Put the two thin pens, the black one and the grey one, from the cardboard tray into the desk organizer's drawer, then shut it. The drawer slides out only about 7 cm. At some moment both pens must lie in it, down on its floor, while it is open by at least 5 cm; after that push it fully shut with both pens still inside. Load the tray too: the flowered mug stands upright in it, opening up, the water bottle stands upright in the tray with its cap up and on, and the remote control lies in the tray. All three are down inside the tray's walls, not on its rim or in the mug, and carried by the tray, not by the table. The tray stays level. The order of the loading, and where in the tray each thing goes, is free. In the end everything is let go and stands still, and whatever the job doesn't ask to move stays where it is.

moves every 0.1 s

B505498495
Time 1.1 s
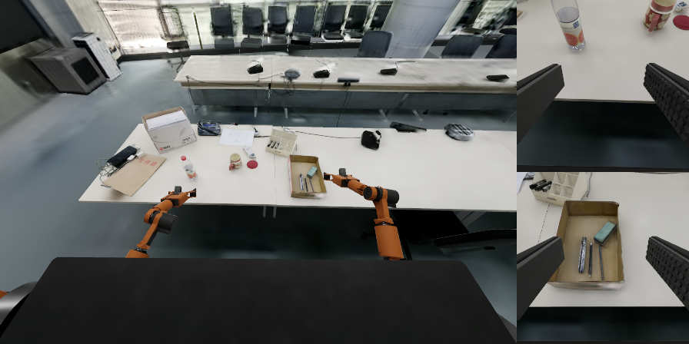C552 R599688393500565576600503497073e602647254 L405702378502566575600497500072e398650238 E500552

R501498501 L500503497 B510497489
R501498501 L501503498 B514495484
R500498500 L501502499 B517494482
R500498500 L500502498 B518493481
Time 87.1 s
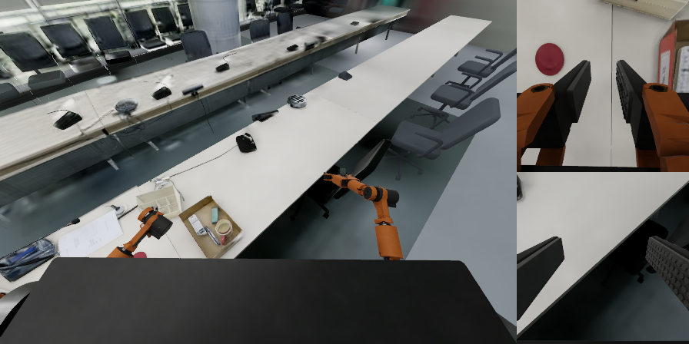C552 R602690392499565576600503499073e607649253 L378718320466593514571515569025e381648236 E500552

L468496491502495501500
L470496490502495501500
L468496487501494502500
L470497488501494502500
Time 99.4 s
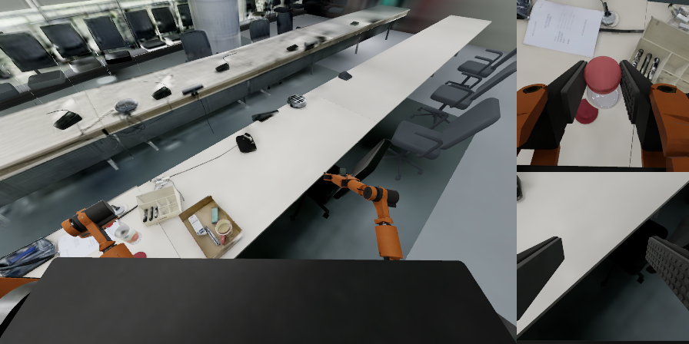C552 R602690392499565576600503499073e607649253 L341686319455582536562500578030e438646250 E500552

L527500522500506500490
L528500521500507500490e507499493
L527500519500506500490e501502488
L528501519500506500490
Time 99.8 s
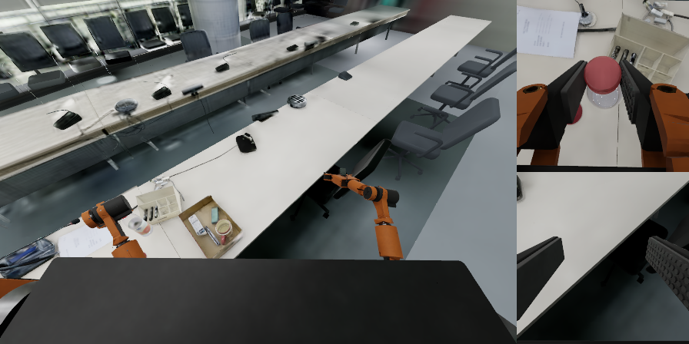C552 R602690392499565576600503499073e607649253 L353686329458582540569500572030e442645248 E500552

L529501517500506500490
L530500517500506500490e497504486
L529500516500506500490e493505486
L529501515500506500490
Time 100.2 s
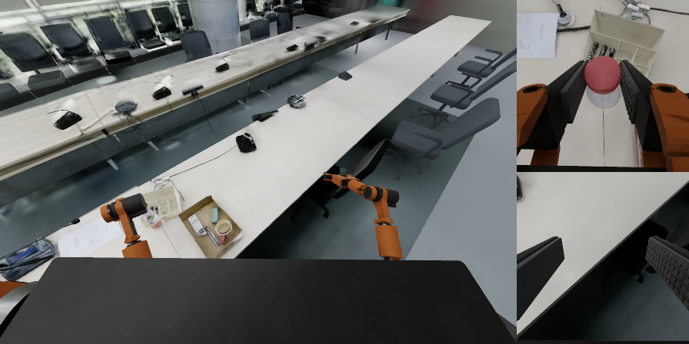C552 R602690392499565576600503499073e607649253 L366686337462581544575499566030e442646244 E500552

L529501515500506500490
L530500516500506500490e493504492
L530501516500506500490e490505493
L528501515499506501490
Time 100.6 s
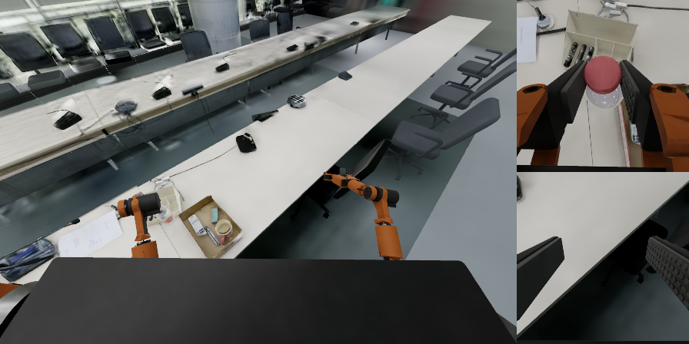C552 R602690392499565576600503499073e607649253 L378686344466581548581499559030e441647242 E500552

L530500516499506500490
L530500516500505500490e487505498
L530500517500505500490e480508496
L528501515500507501490
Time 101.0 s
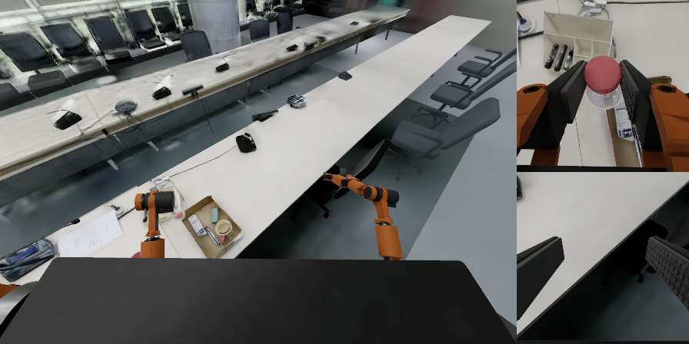C552 R602690392499565576600503499073e607649253 L391686351470581550585500552030e437648242 E500552

L530500516500506500490
L530500516500505500490e486504506
L529500516500506500490e477506506
L525500514500506501490
